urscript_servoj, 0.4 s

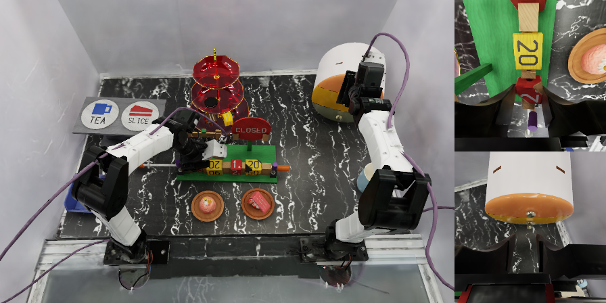R joints -6 85 73 -20 10 6, 427 -384 228, 81 -27 -52, -32 -95 1, 40. L joints -27 96 66 -45 21 62, 281 123 61, 4 -41 -91, -100 3 -6, 43. Camera -189 3 940, 51 1 -86, -1 -100 -2
servoj([-0.1091, 1.4786, 1.2672, -0.3484, 0.1701, 0.0995]) # right
rq_move(148) # right
servoj([-0.4729, 1.6823, 1.1448, -0.7894, 0.3592, 1.0812]) # left
rq_move(140) # left

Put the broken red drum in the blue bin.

servoj([-0.4052, 1.4036, 1.1920, -0.9567, 0.3500, 0.9620]) # left
rq_move(169) # left
